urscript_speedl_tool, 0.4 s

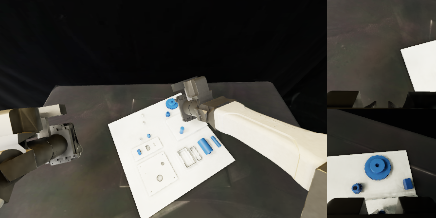R 81 512 311, -27 76 59, 91 0 41, 9. L -284 441 137, -13 82 56, 98 0 22, 21. Camera 553, -1 83 56, 100 1 0

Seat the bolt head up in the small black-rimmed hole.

speedl(in_tool([0.030, -0.053, -0.104, 0.08, -0.09, -0.13]), a=5) # right
rq_move(255) # right
speedl(in_tool([0.000, 0.000, 0.000, 0.00, 0.00, 0.00]), a=5) # left
rq_move(180) # left
